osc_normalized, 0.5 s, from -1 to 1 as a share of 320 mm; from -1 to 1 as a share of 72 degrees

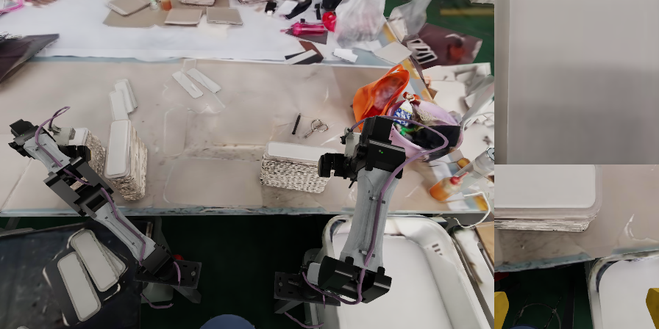R 273 -272 295, 44 1 -90, 1 -100 0, 94. L 324 639 125, 46 11 -88, 24 -97 1, 72. Camera -157 -26 923, 55 4 -83, 11 -99 3

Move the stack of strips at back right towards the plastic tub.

[0.000, 0.000, 0.000, 0.000, 0.000, 0.000, -1.00, -0.048, -0.018, 0.312, 0.023, -0.045, 0.067, 0.34]
